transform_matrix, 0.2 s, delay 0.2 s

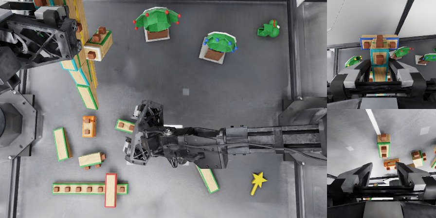R -4 71 85, 14 48 -87, -96 26 -1, 51. L 186 170 355, 76 -16 -63, -14 -99 8, 31. Camera -7 -11 712, 9 -1 -100, 2 -100 1
right matrix: -0.222 -0.964 0.143 -0.004 -0.836 0.264 0.481 0.071 -0.501 -0.013 -0.865 0.085; gripper: 0.051
left matrix: 0.634 -0.140 0.760 0.186 -0.031 -0.987 -0.156 0.170 0.772 0.076 -0.631 0.355; gripper: 0.031

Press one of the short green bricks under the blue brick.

right matrix: -0.217 -0.968 0.126 -0.003 -0.837 0.251 0.486 0.082 -0.502 0.000 -0.865 0.065; gripper: 0.052
left gripper: 0.000
